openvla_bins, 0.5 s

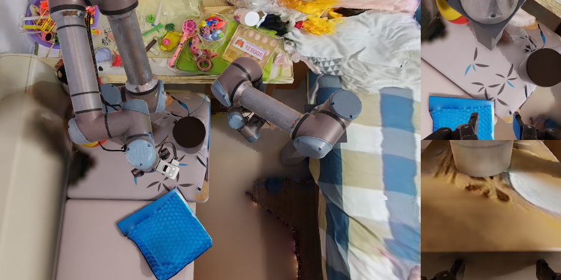R 135 -220 1938, 4 -41 91, 100 4 -2, 88. L -200 90 1199, -4 18 98, 82 -56 14, 48. Camera 2004, 0 -26 -97

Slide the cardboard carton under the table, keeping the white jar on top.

128 127 124 128 128 128 255 128 128 128 128 128 128 141
